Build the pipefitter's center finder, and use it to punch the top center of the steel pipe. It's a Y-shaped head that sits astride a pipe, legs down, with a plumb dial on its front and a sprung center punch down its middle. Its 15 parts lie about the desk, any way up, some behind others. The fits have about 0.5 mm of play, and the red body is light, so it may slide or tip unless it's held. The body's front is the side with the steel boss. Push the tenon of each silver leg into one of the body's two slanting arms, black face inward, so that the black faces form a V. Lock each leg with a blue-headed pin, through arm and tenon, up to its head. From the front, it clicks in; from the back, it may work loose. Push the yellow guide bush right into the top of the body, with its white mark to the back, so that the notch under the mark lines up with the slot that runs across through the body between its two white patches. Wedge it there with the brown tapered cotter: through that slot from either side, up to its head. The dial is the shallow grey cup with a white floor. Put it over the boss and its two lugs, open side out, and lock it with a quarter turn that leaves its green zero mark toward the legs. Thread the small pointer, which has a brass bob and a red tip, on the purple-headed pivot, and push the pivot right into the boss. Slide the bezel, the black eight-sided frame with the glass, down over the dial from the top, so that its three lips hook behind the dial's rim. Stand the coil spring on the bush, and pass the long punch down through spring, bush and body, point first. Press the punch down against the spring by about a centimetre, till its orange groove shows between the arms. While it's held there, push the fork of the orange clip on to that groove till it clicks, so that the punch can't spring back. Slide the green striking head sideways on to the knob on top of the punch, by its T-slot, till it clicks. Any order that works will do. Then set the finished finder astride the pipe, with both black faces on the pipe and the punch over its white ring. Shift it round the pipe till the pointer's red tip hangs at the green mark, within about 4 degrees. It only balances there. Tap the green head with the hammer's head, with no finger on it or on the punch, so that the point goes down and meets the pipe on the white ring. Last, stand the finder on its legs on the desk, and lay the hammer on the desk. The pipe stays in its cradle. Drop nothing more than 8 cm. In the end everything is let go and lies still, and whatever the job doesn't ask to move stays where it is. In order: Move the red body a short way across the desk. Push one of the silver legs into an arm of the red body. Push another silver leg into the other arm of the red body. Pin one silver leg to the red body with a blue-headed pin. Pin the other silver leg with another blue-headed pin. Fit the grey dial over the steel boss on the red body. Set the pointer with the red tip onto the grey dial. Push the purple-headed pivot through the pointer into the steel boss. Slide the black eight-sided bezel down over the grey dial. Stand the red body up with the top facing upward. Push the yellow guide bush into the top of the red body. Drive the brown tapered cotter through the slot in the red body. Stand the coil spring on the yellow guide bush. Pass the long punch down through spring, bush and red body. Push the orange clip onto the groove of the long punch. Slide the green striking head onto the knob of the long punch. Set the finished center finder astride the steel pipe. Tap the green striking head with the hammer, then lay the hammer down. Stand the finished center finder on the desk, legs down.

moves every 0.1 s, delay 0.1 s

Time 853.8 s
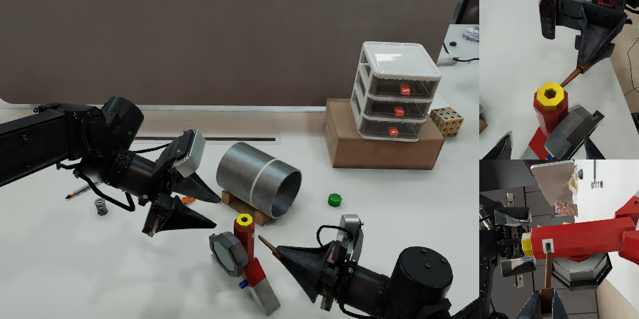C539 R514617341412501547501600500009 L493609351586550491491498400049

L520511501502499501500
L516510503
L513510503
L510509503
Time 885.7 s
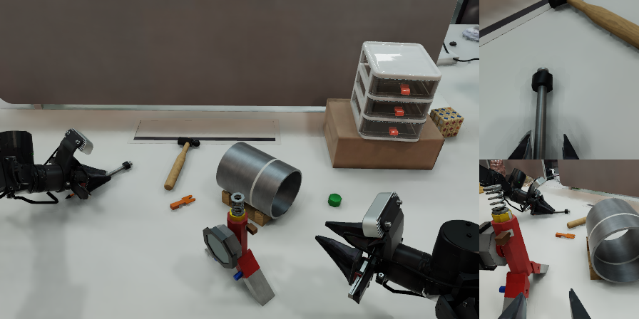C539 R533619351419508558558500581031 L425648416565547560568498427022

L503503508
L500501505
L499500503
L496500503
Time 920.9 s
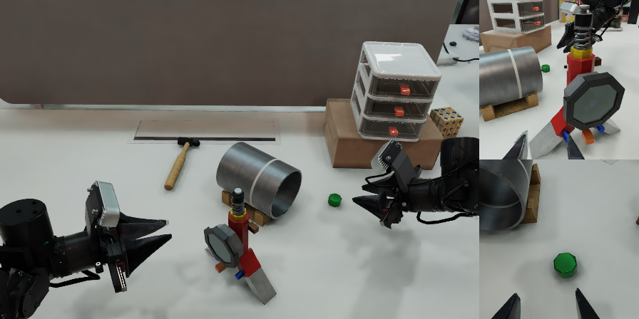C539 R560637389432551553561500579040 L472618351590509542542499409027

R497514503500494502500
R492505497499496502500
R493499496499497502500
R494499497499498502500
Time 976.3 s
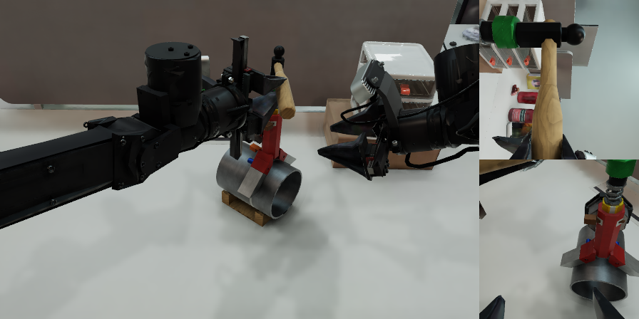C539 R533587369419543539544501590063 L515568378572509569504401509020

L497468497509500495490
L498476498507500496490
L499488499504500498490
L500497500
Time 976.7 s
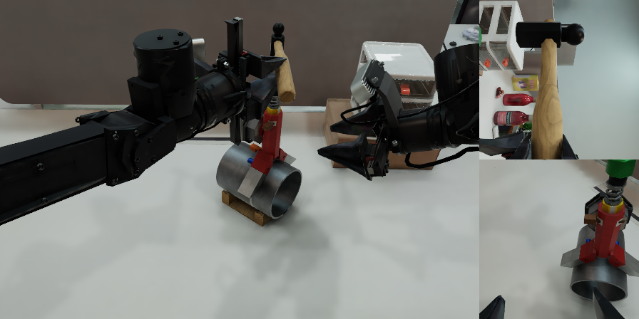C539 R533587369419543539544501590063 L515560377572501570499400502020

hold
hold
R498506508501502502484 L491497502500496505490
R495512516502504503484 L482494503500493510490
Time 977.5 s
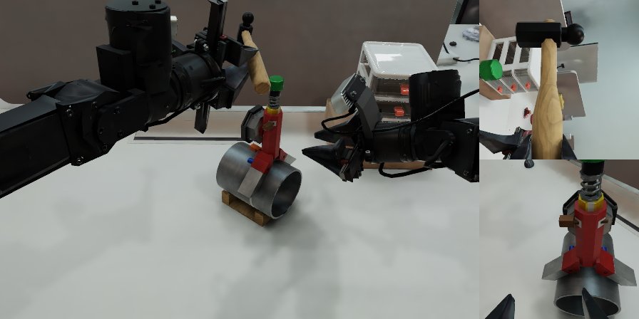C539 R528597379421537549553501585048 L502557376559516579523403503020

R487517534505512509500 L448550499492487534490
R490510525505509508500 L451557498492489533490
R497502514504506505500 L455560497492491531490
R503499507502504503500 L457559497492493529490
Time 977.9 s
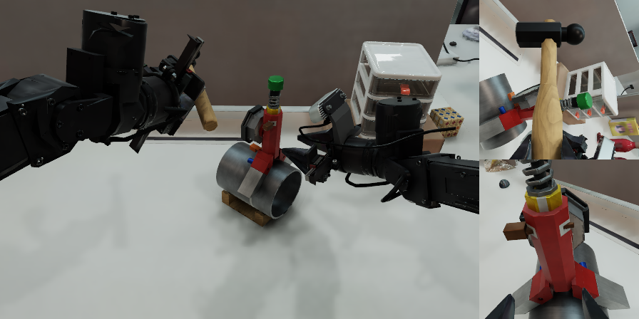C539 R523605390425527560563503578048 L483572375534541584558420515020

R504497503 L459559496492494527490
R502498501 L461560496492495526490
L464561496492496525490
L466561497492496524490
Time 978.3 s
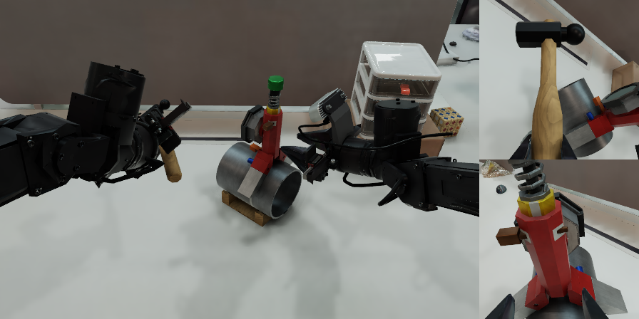C539 R523605391425526562564503577048 L469594373514557581580445526020

L468561498492497523490
L468563497492497522490
L470563497492498521490
L471561497492498520490
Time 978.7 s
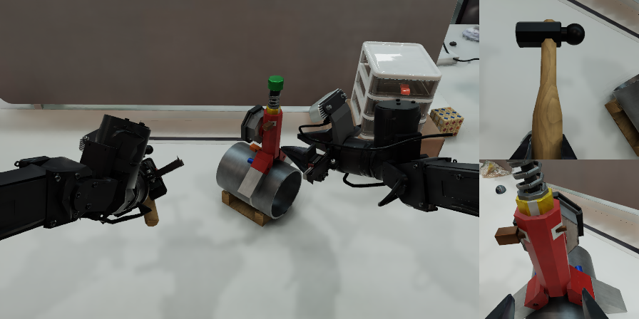C539 R523605391426525562565503576048 L459616372496566575591471531020

L475556497493498518490
L478553497493498516490
L482546498495498512490
L484541497496498510490
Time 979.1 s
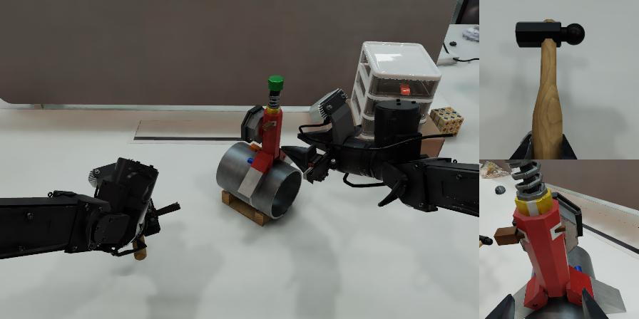C539 R524605391426525562565503576048 L452636371484571569594491532020

L490527497498498507490
L494518497499498504490
L494509497499498503490
L493507496498497503490
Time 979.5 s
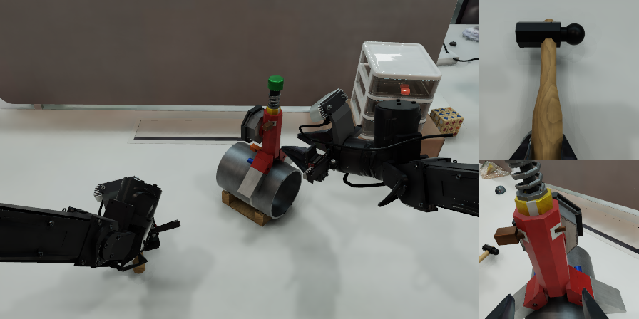C539 R524605391426525562565503576048 L451644372481571568595495531020

L493507495498497503490
L493507494498497503490
L493507495498497503490
L492507495498497503490
L494506495498498502490
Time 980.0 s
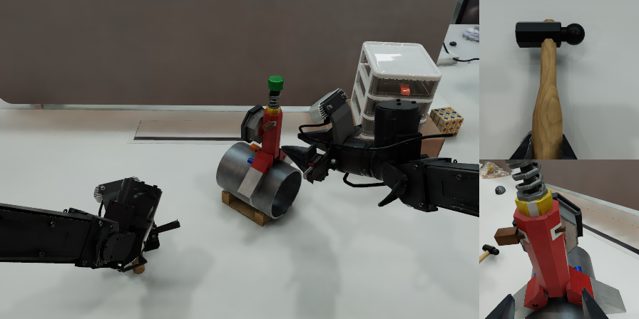C539 R524605391426525562565503576048 L450645372480570568595497532020

L496504496
L498502498
hold
L499504499
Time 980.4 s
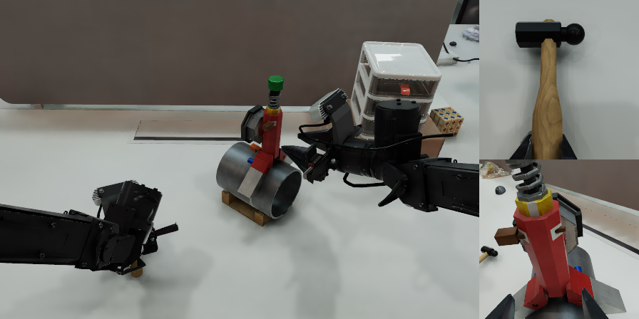C539 R524605391426525562565503576048 L449646371478571567594498533020

L500507500
L500506500
L501503501
L501502502
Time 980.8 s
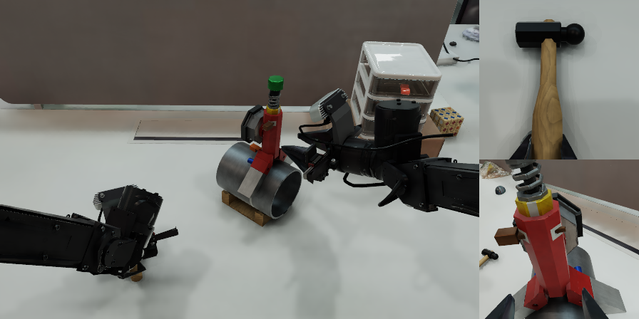C539 R524605391426525562565503576048 L449648370477572566594499533020

L500504501
L500500500
L500500500
hold
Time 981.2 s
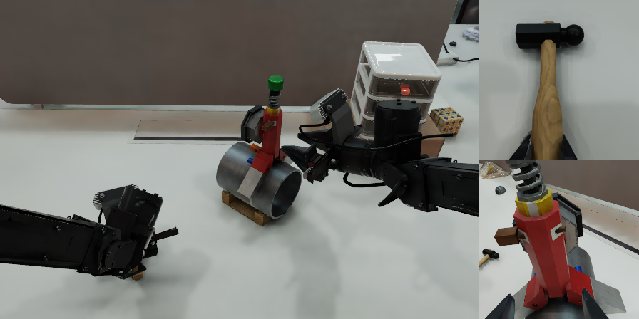C539 R524605391426525562565503576048 L449648370477571567594499534020

hold
R489502505500499500500
R479505511
R477507514
R479509513499499499500
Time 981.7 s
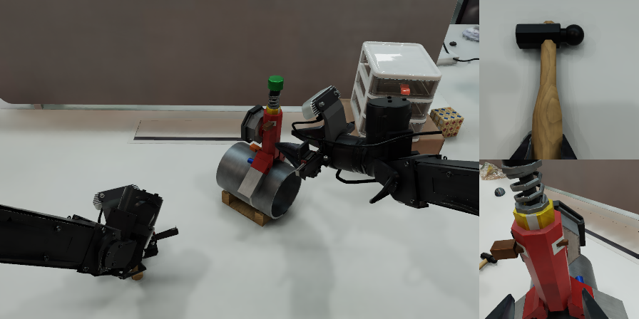C539 R519605394426525562565503576048 L449648370477571567594499534020

R485506513
R488507512
R490507508
R491507505
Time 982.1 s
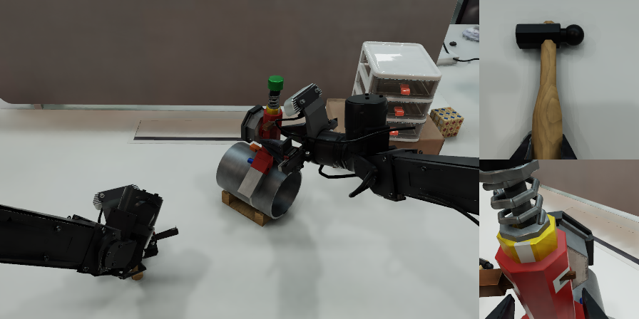C539 R514607398426525562564502577048 L449648370477571567594499534020

R497505504
R502504503
R502504502
R501504501
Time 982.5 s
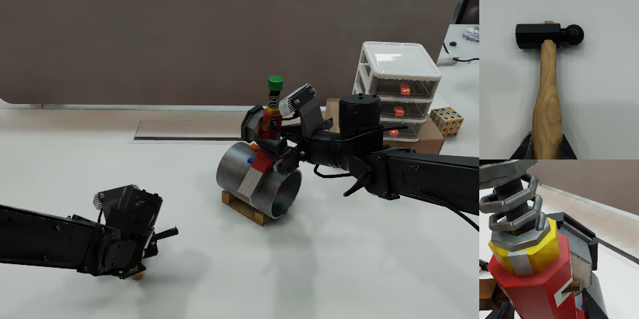C539 R513607399426525562564502577048 L449648370477571567594498533020

R499504501498500500460
R499504500498500500460
R499504500499500500466
R499504500499499500468
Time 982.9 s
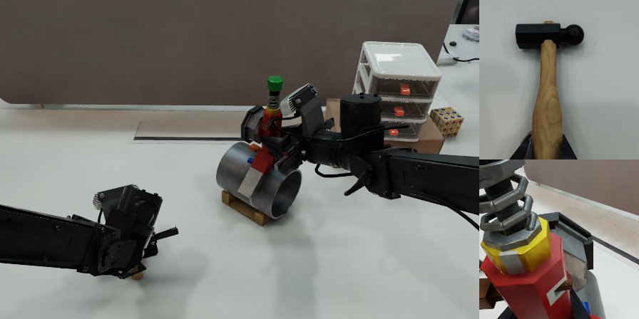C539 R513607399426525562565502576032 L449648370477571567594498533020

R499504500499499500468
R499504500499500500468
R500503500
R500503500
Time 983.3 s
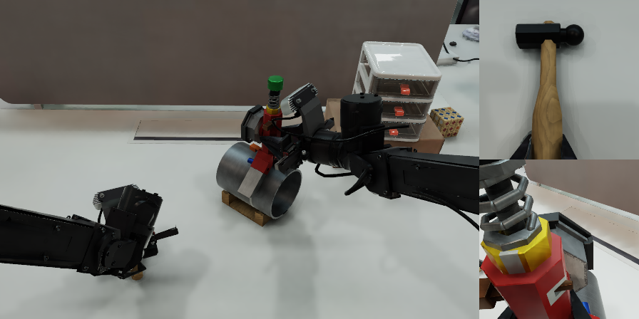C539 R513607400426525562564503576032 L449648370478571567594498533020

R500503500
R500503500
R500503500
R500502500
R500502500
R500502500
R500502500
R500502500
R500502500
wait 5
L500500500500500500517
L500500500500500501517
L500497498501499501513
L497492499502498502500
L499487494502498502500
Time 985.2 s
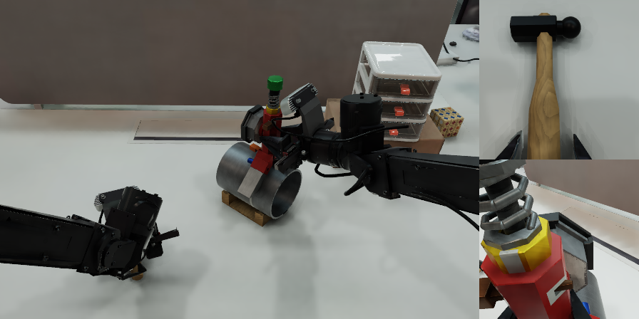C539 R513607400426525562565503576032 L449649370479572566595498532035

L500483489502498501500
L502479484502498501500
L502476480502497502500
L505472486506504501500
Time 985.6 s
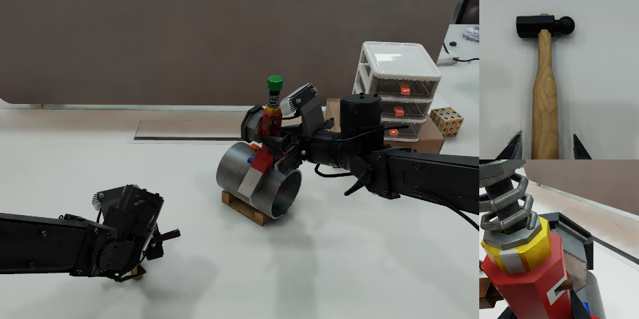C539 R513607400426525562565503576032 L452643365480572566595497531035

L507470493510511500500
R500497500 L509463505515518499500
R501494499 L510456513519523499500
R497484496 L510446517522525500500
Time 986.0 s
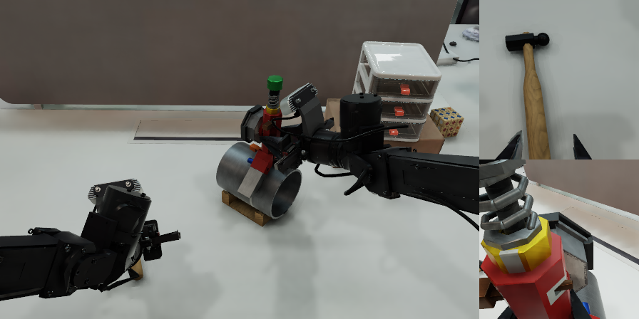C539 R513607400426525562565503576032 L455632361494565576599493514035

R493473492500499501490 L511439517523525501500
R488463483 L511435516521524501500
R481453474503496502490 L510435513519522502500
R472448464506494504490 L509434511518519501500
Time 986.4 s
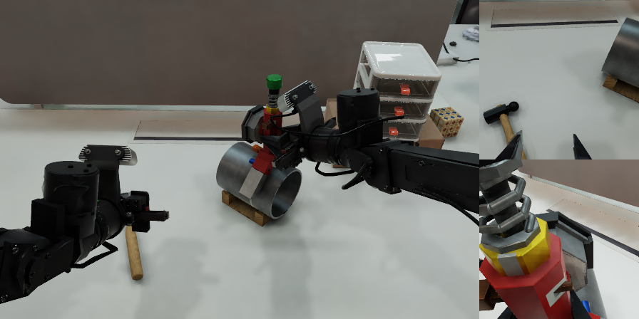C539 R514606398431533565569504572032 L459611367521545587598492480035

R464447456507492506490 L508435509516518501500
R460456452507491507490 L504449506512513501500
R460467451506491507490 L503461503509510501500
R466481457507494506490 L503479501505505501500
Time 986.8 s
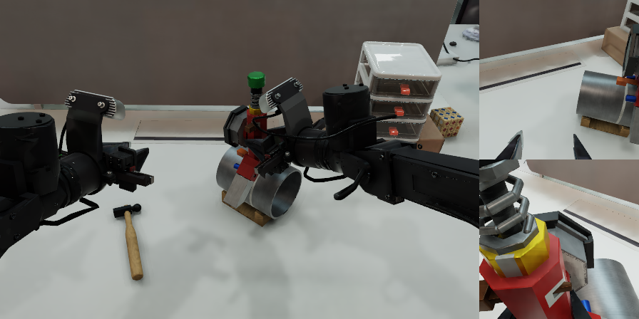C539 R504599383430533563567502574032 L461590370540530587591497459035

R474489464507498506490 L502489501503502501500
R478496471508499506490 L501494501
R480493477511500507490 L500494502
R479485482515499510490 L499493503503499500500
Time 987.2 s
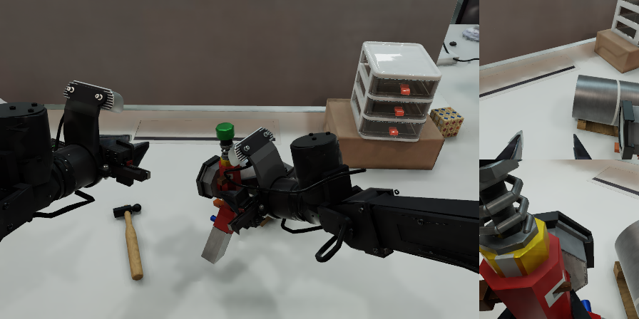C539 R495614366429542557565505576032 L462588369543529585590498456035

R479483486516500511490 L499493503503499500500
R479485488515499512490 L499493502503499500500
R481489491514499511490 L499494502503499500500
R486488497513499511490 L498495502
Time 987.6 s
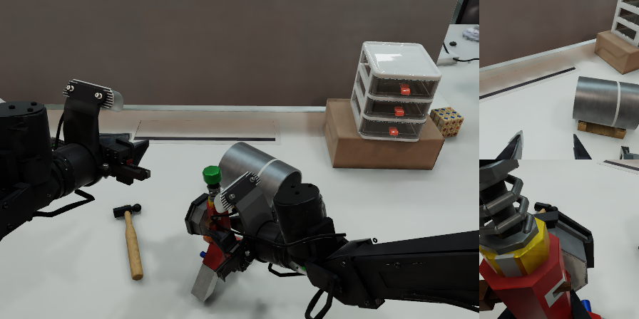C539 R491626357430540559565503576032 L462588370543528586590498456035

R487484501513499511490 L499497501
R492485503510499509490
R496487504507499506490
R497487503505499505490
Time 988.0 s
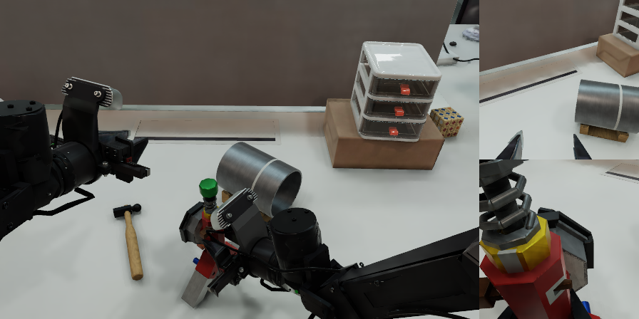C539 R488628357428531563566500575032 L462587370542527587590499456035

R498487502504499504490
R498487502504499504490
R498487502503499503490
R498487502503499503490
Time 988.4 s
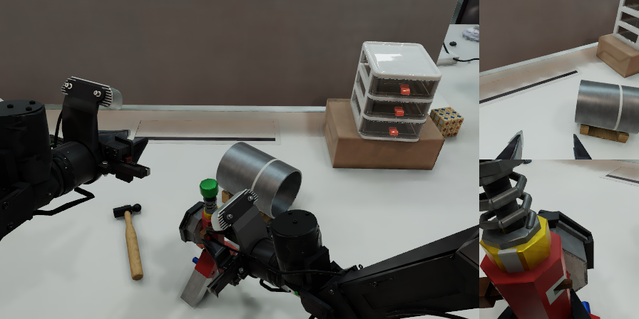C539 R488628357428529563566500575032 L462587370542527587590499456035

R498487502503499503490
R497488501503499503490
R497488501503499503490
R498489501503499503490
R498489501503499503490
R497490501503499503490
R498490501503500502490
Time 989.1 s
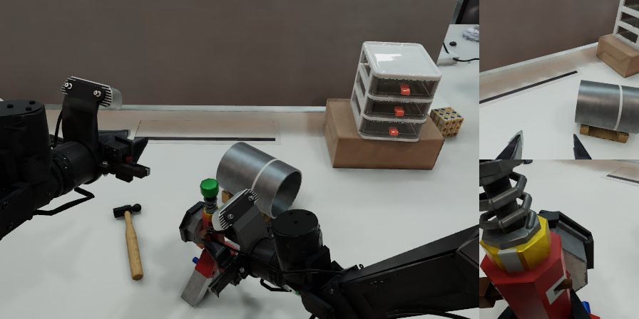C539 R488628357427529562565501576032 L462586370542527587590499456035

R498490502503500502490
R499492502
R499492501
R499494501
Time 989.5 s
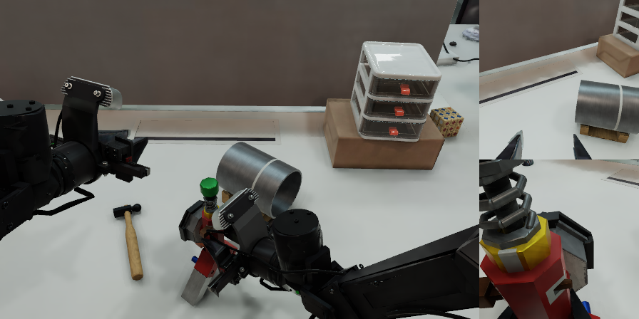C539 R488627357427528562565501576032 L462586370542527587590499456035

R499495501
R500496501
R500496501
R500497501
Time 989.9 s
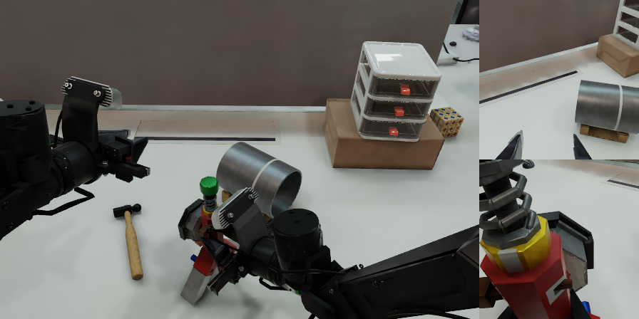C539 R488626357427527563565500576032 L462586370542527587590499456035

hold
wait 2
R499503500499499500490
R499505499498499499490
R499507499
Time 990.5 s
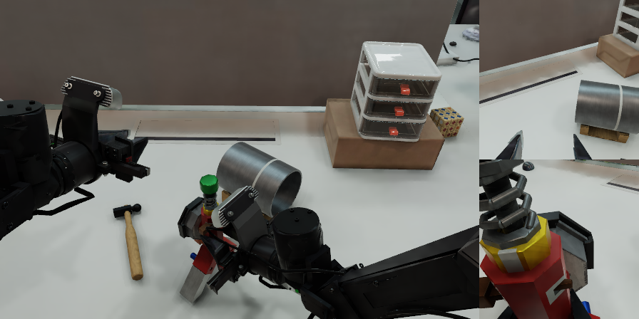C539 R488626357427526563565500576032 L462586370542527587590499456035

R500511499
R500512499
R499512499
R500510498
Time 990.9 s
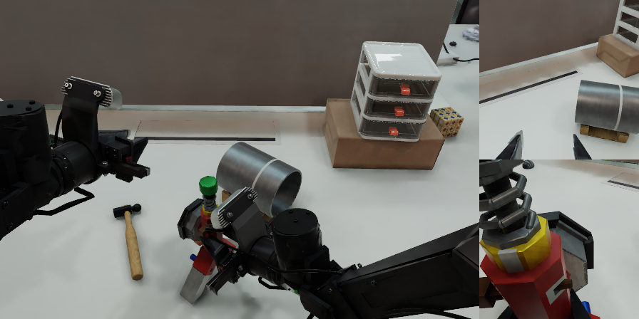C539 R487627357427527563565500576032 L462586370542527587590499456035

R500509498
R500509498
R500509498
R500508498
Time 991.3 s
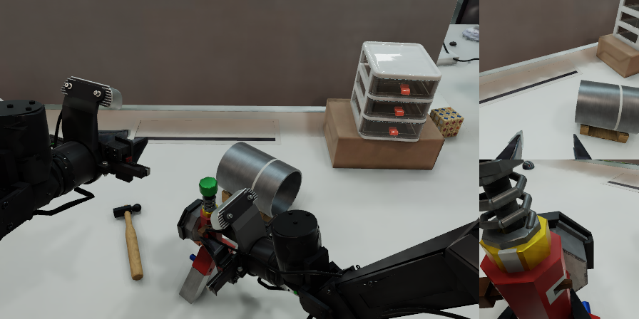C539 R487627358427526563565500576032 L462586370542527587590499456035

R500509498
R500509498
R501507498
R501506498
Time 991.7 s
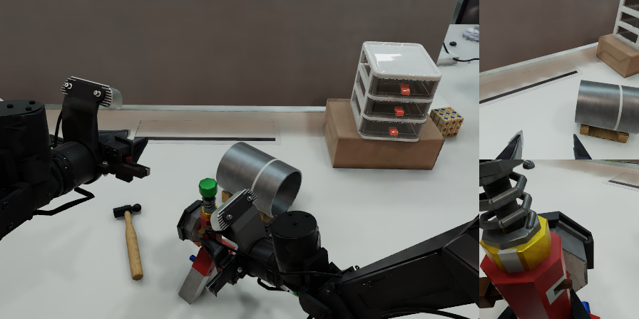C539 R487628358426526562565500576032 L462586370542527587590499456035

R501506498
R501505498
R501505498
R500505499
R500504499
R501504499
R501504499
R500504499
R500504499
R501503499
R501503499
R501503500
R500503499
R500503499
R501503500
R501503500
R500503500
R500503500
R499501498499499500490
R497499496500499500490
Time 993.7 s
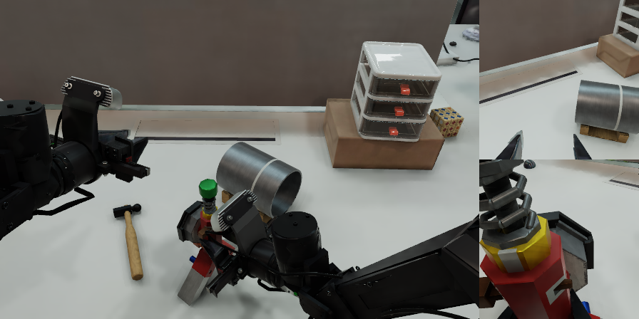C539 R487628357426526562564500577032 L462586370542527587590499456035

R497499496
R497499497
R497499497500498500524
R497499497500498500524
R498498497500499501519
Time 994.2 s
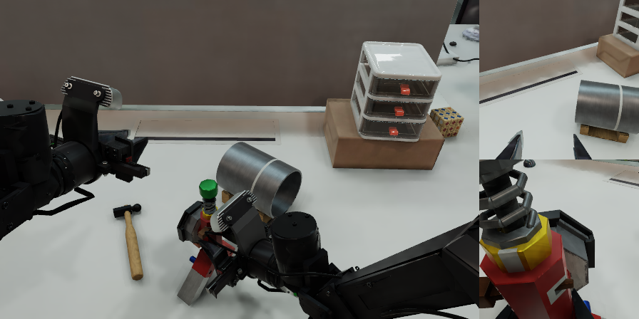C539 R487629357426528561564501577043 L462586370542527587590499456035

R499494501
R500494502
R500495502
R500497501
